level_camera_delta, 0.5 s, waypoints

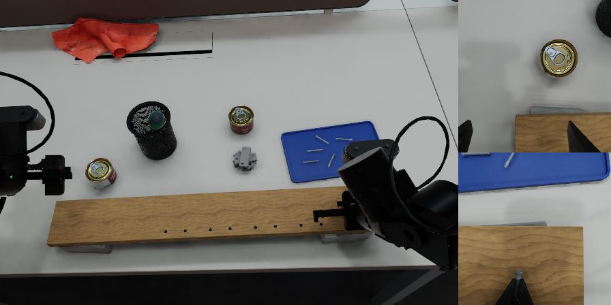R 178 615 266, 0 87 49, 100 -1 3, 3. L -352 548 307, 1 88 48, 100 -1 -2, 66. Camera 691, -6 85 53, 100 7 0

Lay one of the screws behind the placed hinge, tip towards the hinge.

R499503503502500501517 L500500500500500500501
